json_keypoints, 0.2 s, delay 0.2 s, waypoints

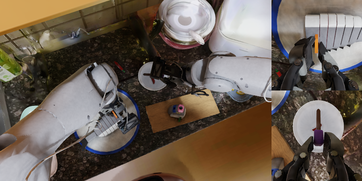R 491 -206 100, 47 44 -77, 81 -56 18, 18. L 431 12 54, -13 -5 -99, -28 96 -1, 5. Camera 238 -5 812, 31 -12 -94, -35 -94 0
{"right": {"points": [434.6, -258.2, 192.2, 475.6, -195.1, 96.8, 506.7, -216.6, 103.6]}, "left": {"points": [447.0, 17.6, 173.3, 427.6, 24.2, 54.4, 434.7, -0.2, 54.6]}}

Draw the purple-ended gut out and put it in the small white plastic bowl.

{"right": {"points": [436.0, -259.4, 180.4, 484.7, -201.5, 86.7, 500.9, -212.7, 90.3]}, "left": {"points": [447.9, 18.3, 173.2, 428.6, 21.5, 54.4, 434.2, 2.3, 54.6]}}
